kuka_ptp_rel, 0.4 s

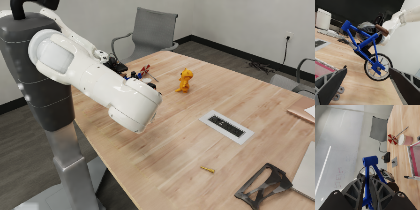R joints -43 -8 -5 -120 135 2 36, 333 -80 217, 52 85 0, 9 -5 -99, 7. L joints 14 -41 31 -90 -85 -20 -56, 308 -3 158, -20 -98 -10, -92 15 36, 79. Camera -241 -856 752, 56 59 -58, 72 -69 0

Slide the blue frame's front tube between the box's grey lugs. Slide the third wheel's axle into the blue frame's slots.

R: PTP_REL {A1 -1.56, A2 5.19, A3 -2.12, A4 -1.64, A5 1.77, A6 8.26, A7 -2.05}
R: GRIP(0.0)
L: PTP_REL {A1 -6.75, A2 5.13, A3 1.99, A4 -13.74, A5 -0.72, A6 13.84, A7 20.06}
L: GRIP(79.4)
